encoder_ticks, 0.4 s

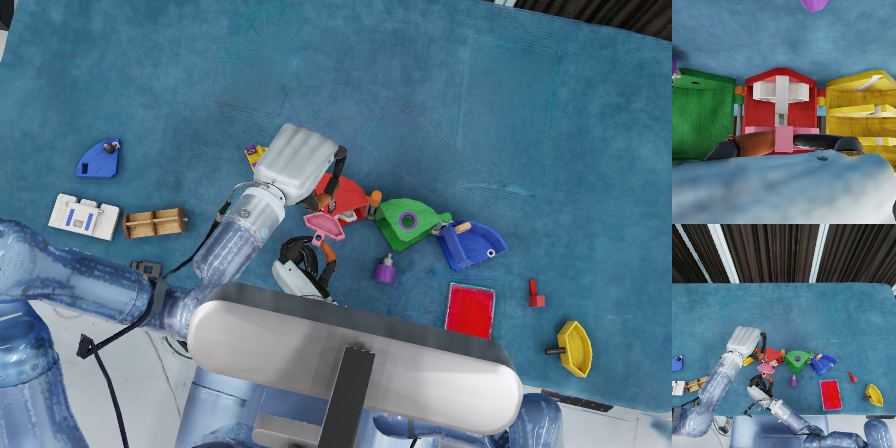R joints 42 -122 15 -74 -90 49 -119, 368 63 86, 89 -15 -43, 16 99 -2, 14, tips 4 103 105, -8 118 132, -13 79 74, -29 85 66, -47 88 59. L joints -91 -58 -7 -125 -5 64 29, 420 51 263, -9 -49 -87, 98 -21 2, 23, tips -3 103 111, 15 126 134, 23 76 92, 36 81 76, 55 87 71. Camera 216 -5 1103, 18 4 -98, 23 -97 0
2528,658,2214,1208,1020,2611,693,14,4,103,105,-8,118,132,-13,79,74,-29,85,66,-47,88,59,1015,1391,1968,620,1989,2779,2372,23,-3,103,111,15,126,134,23,76,92,36,81,76,55,87,71

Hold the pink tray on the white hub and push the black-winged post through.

2565,675,2202,1224,1042,2630,719,0,4,103,105,-8,117,132,-13,79,74,-29,85,66,-47,88,59,1015,1391,1968,620,1989,2779,2372,0,-2,102,111,15,126,134,23,76,91,36,81,76,55,87,71
